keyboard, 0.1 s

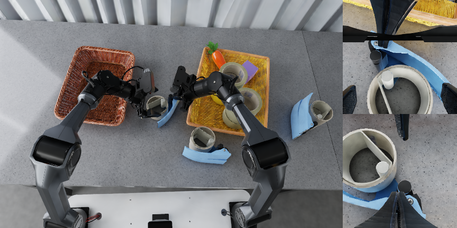R 49 795 420, -58 80 17, 27 -1 96, 0. L -27 790 394, 71 69 8, 11 0 -99, 96. Camera 868, 4 92 40, 100 -4 0

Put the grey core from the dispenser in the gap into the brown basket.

R> f1 L> d1 f3
